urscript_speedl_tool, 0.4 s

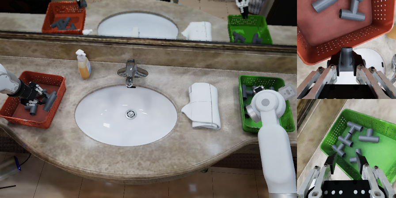R 465 858 588, 35 71 61, 48 42 -77, 46. L -430 882 583, 18 93 33, 40 -37 84, 23. Camera 1001, 0 83 56, 100 0 0

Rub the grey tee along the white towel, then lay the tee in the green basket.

speedl(in_tool([-0.091, -0.016, -0.073, 0.66, -0.12, -0.18]), a=5) # right
rq_move(141) # right
speedl(in_tool([-0.207, 0.070, 0.026, -0.20, -0.23, 0.01]), a=5) # left
rq_move(255) # left
